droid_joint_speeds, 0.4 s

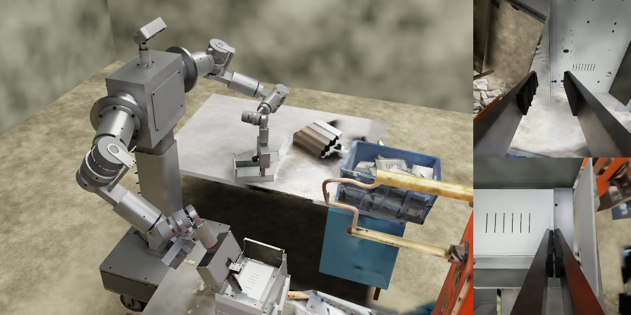R joints 140 -75 -46 -109 -22 123 -46, 552 -607 273, 47 -3 -88, -6 -100 0, 2. L joints 26 53 4 -113 -63 88 58, 365 288 66, 0 0 -100, -42 91 0, 34. Camera 864 -1474 1404, -28 78 -56, 94 34 0

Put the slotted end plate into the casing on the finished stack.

[-0.07, 0.04, -0.05, 0.03, 0.08, -0.01, 0.12, 1.00, 0.17, 0.03, -0.10, 0.09, 0.13, 0.02, 0.07, 0.64]
